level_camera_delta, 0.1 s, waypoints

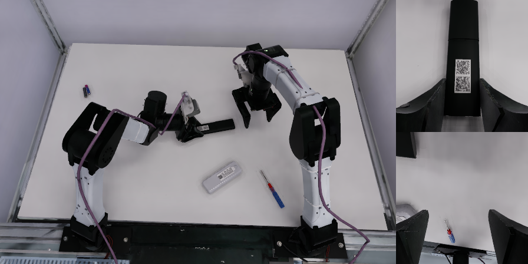R 189 863 529, -3 100 -2, 94 4 33, 76. L 2 926 533, 92 34 20, 22 -4 -97, 40. Camera 945, 0 87 49, 100 0 0

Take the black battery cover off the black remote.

R500501499501500500501 L530460490504499498485
